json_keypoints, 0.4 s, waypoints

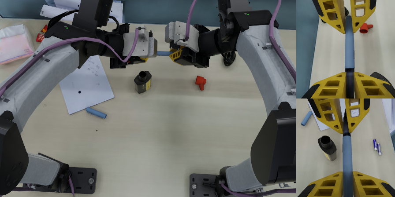R 330 -66 175, 8 73 -68, 99 -1 10, 10. L 329 9 174, 20 -73 -65, -96 -2 -27, 8. Camera 14 -15 796, 29 2 -96, 5 -100 0
{"right": {"points": [320.4, -153.8, 256.7, 314.8, -66.2, 173.6, 344.8, -66.4, 176.7]}, "left": {"points": [305.6, 97.0, 251.9, 315.5, 8.8, 169.8, 342.6, 9.3, 177.4]}}

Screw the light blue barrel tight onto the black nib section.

{"right": {"points": [341.0, -155.4, 256.7, 324.5, -64.6, 179.4, 344.4, -65.0, 177.3]}, "left": {"points": [292.5, 94.9, 250.8, 321.7, 7.6, 173.2, 339.6, 8.0, 182.1]}}
